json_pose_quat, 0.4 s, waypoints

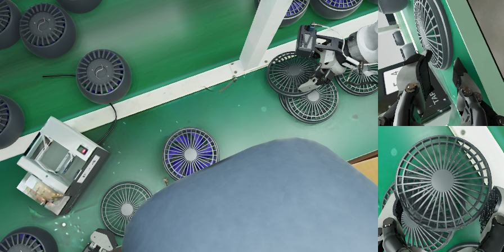R 358 -359 45, 16 58 -80, 79 -56 -25, 105. L 162 233 23, 52 -71 -47, -28 38 -88, 25. Camera 182 15 1024, 15 -6 -99, -38 -93 0
{"right": {"position": [0.358, -0.359, 0.045], "rotation": [0.241, -0.859, -0.402, -0.205], "gripper": 0.105}, "left": {"position": [0.162, 0.233, 0.023], "rotation": [0.159, -0.267, 0.814, -0.491], "gripper": 0.025}}

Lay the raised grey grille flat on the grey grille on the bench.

{"right": {"position": [0.346, -0.361, 0.084], "rotation": [0.232, -0.861, -0.398, -0.215], "gripper": 0.091}, "left": {"gripper": 0.026}}
